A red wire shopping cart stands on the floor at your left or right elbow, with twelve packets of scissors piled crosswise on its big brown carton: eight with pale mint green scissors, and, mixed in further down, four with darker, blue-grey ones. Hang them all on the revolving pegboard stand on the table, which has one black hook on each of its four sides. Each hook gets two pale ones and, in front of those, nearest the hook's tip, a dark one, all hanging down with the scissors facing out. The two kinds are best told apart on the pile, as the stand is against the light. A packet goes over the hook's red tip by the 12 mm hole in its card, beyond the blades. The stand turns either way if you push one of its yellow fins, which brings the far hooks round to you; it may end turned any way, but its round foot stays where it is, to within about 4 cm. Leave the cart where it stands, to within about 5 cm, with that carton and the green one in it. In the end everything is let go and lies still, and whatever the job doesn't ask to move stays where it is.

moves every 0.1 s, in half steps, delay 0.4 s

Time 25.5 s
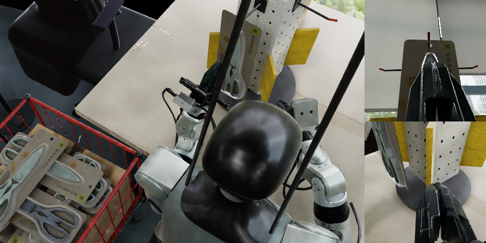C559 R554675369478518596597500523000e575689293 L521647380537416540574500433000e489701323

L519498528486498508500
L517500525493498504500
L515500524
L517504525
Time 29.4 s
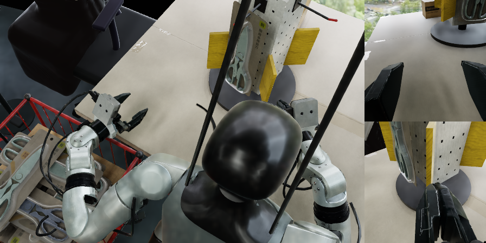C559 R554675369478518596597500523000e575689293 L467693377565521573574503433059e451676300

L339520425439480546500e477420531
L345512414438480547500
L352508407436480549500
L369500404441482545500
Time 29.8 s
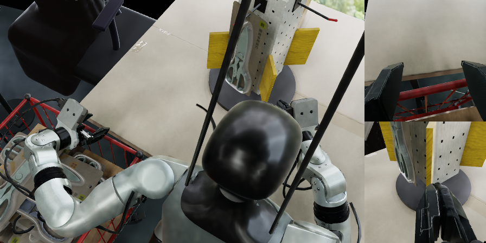C559 R554675369478518596597500523000e575689293 L442702367551559562578497438059e445664302

L385492408445484541500
L411486423457486533500
L427484434463488527500
L454484455478490518500
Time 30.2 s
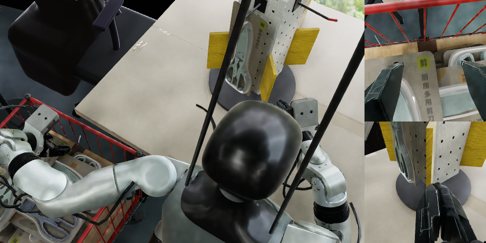C559 R554675369478518596597500523000e575689293 L419705353527589537583497445059e442654308

L471486476490494511500
L484488486499494505500
L487488489499494505500
L488486491499494505500
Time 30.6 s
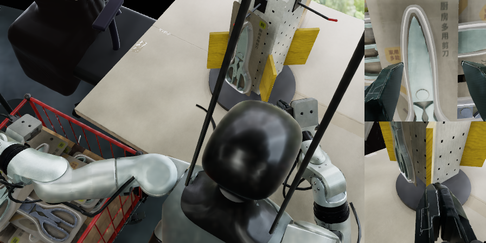C559 R554675369478518596597500523000e575689293 L408705342512598517586498449059e442651313

L487486494499496505500
L490488499
L493492500
L497496499
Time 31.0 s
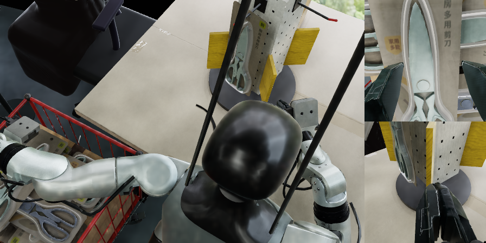C559 R554675369478518596597500523000e575689293 L407705341511598515586498450059e442651313

hold
hold
hold
L499500505500498500500
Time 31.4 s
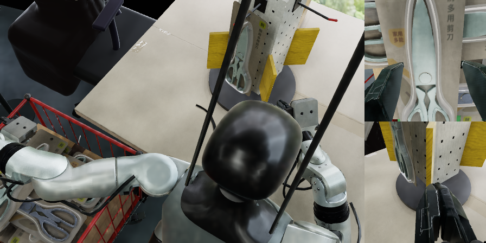C559 R554675369478518596597500523000e575689293 L406704341510598516587499450059e442650313

L497502511
L497504511
L498508508499496498500
L498512508499494498500
L499510505
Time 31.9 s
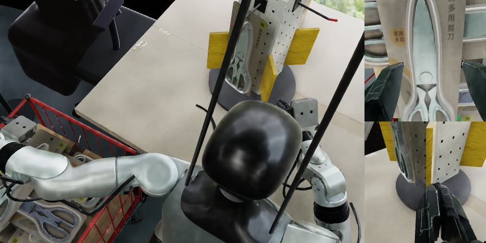C559 R554675369478518596597500523000e575689293 L405703342509598516587500451059e442650314

L498512501497494499500
L500516500
L500514500
L499514498
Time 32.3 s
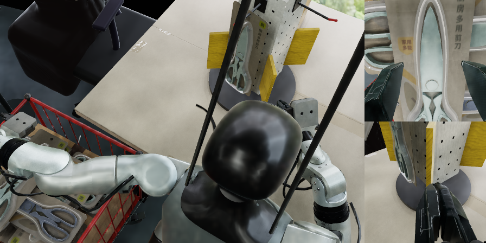C559 R554675369478518596597500523000e575689293 L405704344509598518588500453059e442652316

L499514498
L500518500
L499518498
L499516498
